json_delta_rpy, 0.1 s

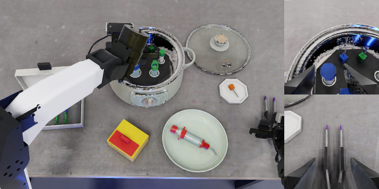R 311 -385 24, 83 -12 -55, -14 -99 0, 50. L 467 69 156, 77 0 -64, 0 -100 0, 41. Camera -1 5 754, 47 2 -88, 4 -100 0

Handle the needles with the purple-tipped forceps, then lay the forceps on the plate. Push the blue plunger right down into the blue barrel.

{"right": {"position": {"x": -0.4, "y": 0.4, "z": -5.4}, "rotation": {"roll": -0.3, "pitch": -1.2, "yaw": 0.1}, "grip": 0.56}, "left": {"position": {"x": 0.2, "y": 0.2, "z": -1.4}, "rotation": {"roll": -0.1, "pitch": -0.2, "yaw": 0.0}, "grip": 0.46}}
